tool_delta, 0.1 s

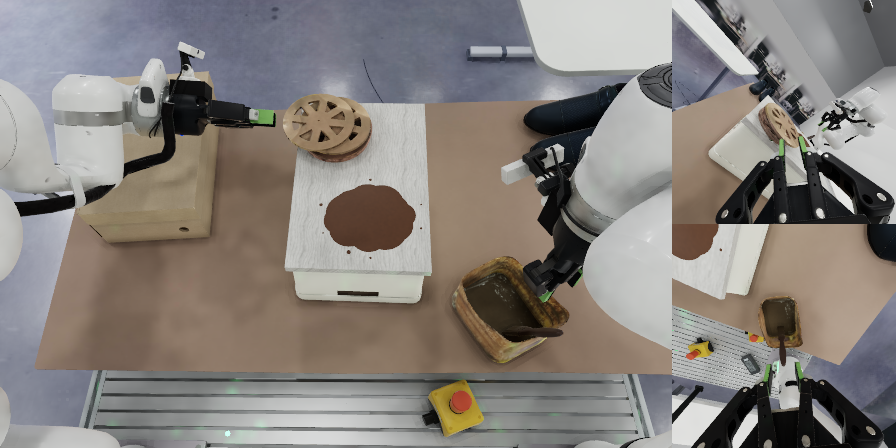R 268 630 241, 4 100 -8, 89 1 45, 42. L -147 662 565, 100 7 -6, 3 -85 -52, 28. Camera 869, -4 88 47, 100 4 0

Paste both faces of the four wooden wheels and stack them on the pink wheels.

R498501501500499500501 L499503509500501508501
